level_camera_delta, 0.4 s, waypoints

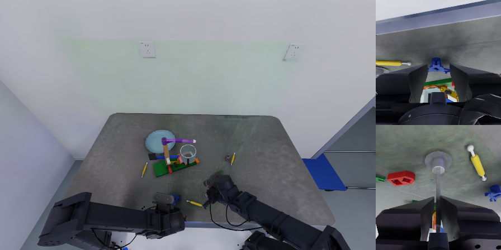R 102 772 305, -41 77 49, -77 0 -64, 6. L -81 803 237, 12 78 62, -98 -1 21, 32. Camera 849, 0 71 70, 100 0 0

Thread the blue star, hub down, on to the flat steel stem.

R500500500500500500494 L502496502501499498499
